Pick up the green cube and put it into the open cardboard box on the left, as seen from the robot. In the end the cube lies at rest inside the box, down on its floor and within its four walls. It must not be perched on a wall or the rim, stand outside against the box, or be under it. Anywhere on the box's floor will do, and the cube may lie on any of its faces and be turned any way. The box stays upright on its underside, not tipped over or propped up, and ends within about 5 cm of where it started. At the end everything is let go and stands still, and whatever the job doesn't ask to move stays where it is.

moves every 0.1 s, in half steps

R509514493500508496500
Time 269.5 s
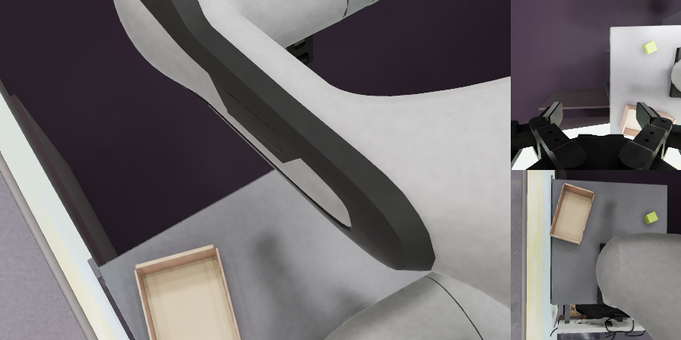C573 R500664333501600499547498412085e555579228

R516530489501516491500
R529554478498528483500
R543576470501538475500
R553590466501542470500
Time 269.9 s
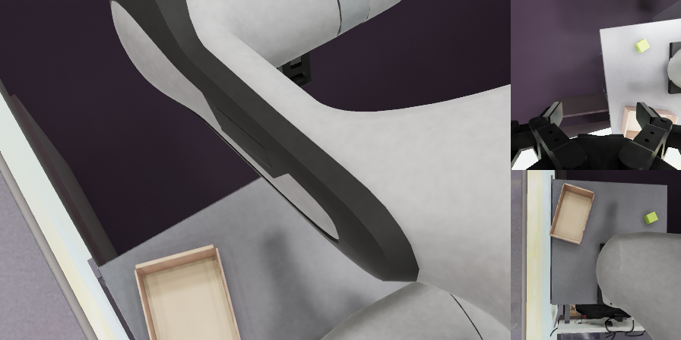C573 R503669330507600497535495407085e553578228

R554596467500544468500
R556598468500544468500
R555596470500544468500
R554596471500544468500
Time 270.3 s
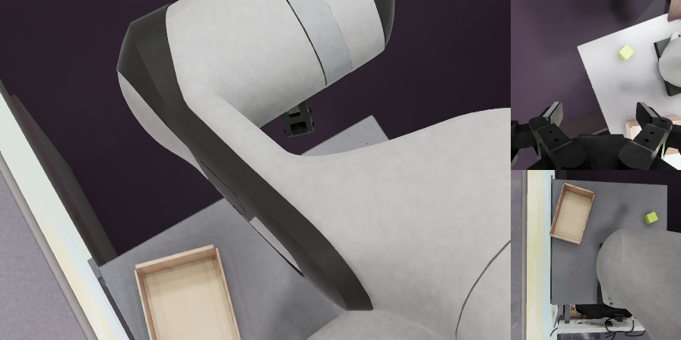C573 R510682324519598494513491401085e548578227

R554596471500546468500
R554596471499546469500
R554596471498544468500
R555596470498544468500
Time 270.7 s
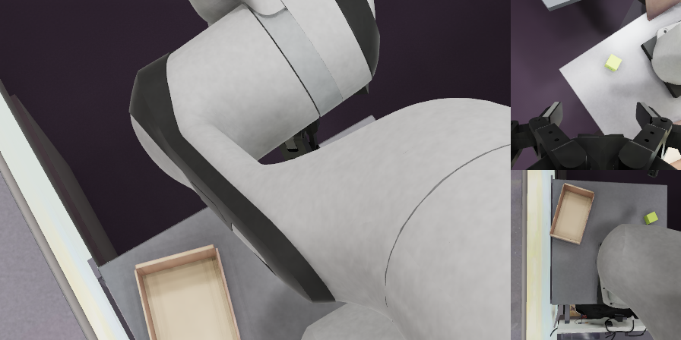C573 R517694319531594488488491401085e542576232

R553596469498544468500
R552598468498544468500
R550598467497544470500
R547596467497544470500
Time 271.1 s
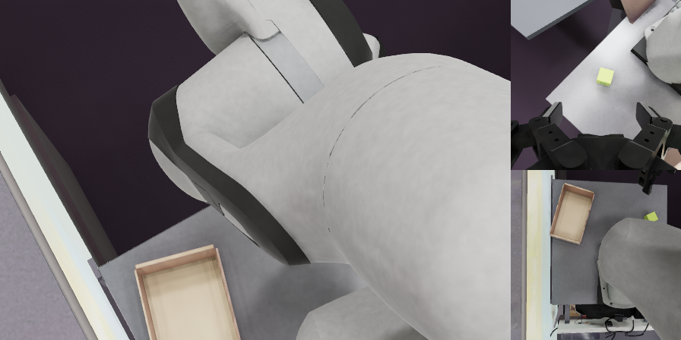C573 R525706315540589480465495406085e535572242

R543588470495540474500
R534574474494532478500
R527564479495522485500
R522554483497514489500
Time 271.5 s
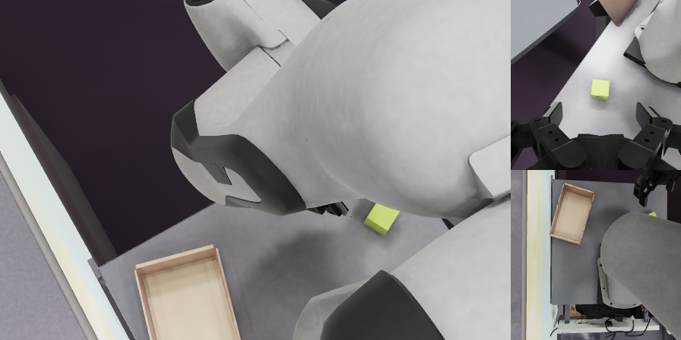C573 R530716311544585472450497413085e531571256

R517544487498510492500
R516538489500508493500
R513532489500506493500
R513530489499504495500
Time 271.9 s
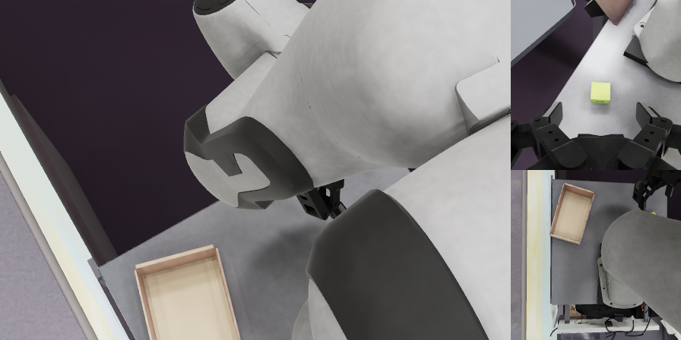C573 R532720310545584470447498415085e531571263

R512530488499504495500
R513530487499504495500
R513530487499504495500
R510528487
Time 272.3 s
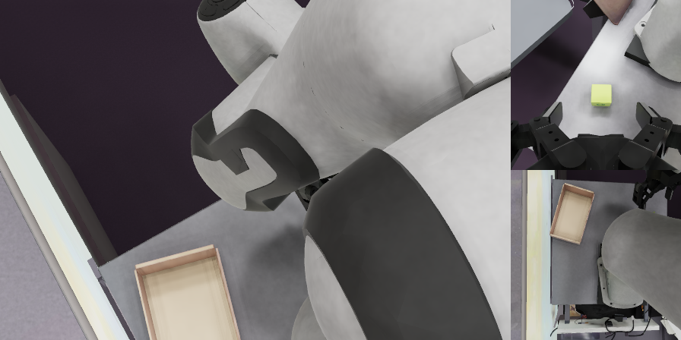C573 R534722309546583469446499416085e530571266

R507522488
R504518489
R505514491
R504512493
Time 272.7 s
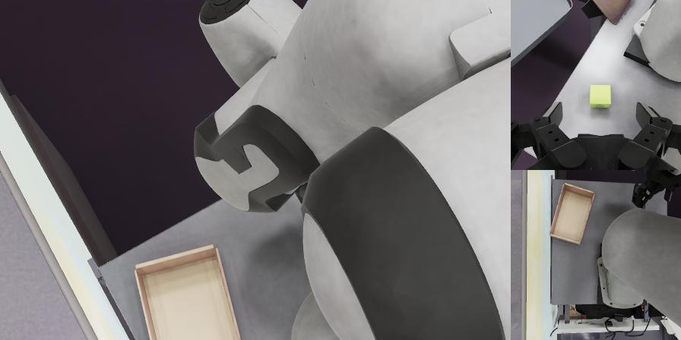C573 R534723309546583469445499416085e530571268

R504512493
R502512492
R501510494
R500506496
